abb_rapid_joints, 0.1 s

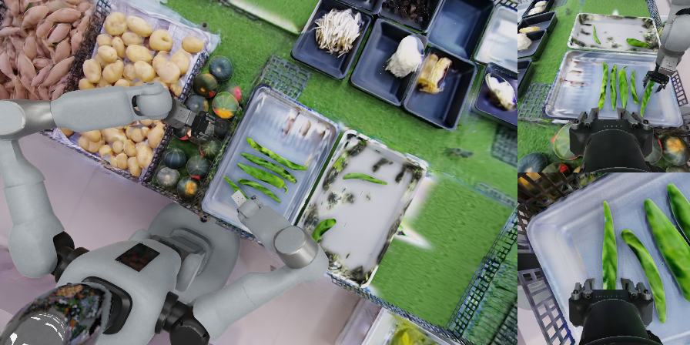R joints -144 -63 50 110 92 -19 8, 326 -194 -57, 4 11 -99, 91 -41 -1, 55. L joints -39 -51 86 -92 -66 29 39, 516 -4 227, 10 -56 -83, -99 -5 -9, 39. Camera 392 -215 1354, 6 2 -100, 44 -90 0
T_ROB_R: MoveAbsJ [-143.9,-62.6,49.8,110.0,92.2,-19.1,7.7], vmax, fine, tool0;
T_ROB_R: g_MoveTo 55.4;
T_ROB_L: MoveAbsJ [-39.4,-51.0,86.4,-91.9,-65.6,29.1,39.0], vmax, fine, tool0;
T_ROB_L: g_MoveTo 39.1;

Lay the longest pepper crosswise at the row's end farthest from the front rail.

T_ROB_R: MoveAbsJ [-143.9,-62.6,49.8,109.9,92.4,-19.1,7.8], vmax, fine, tool0;
T_ROB_R: g_MoveTo 52.1;
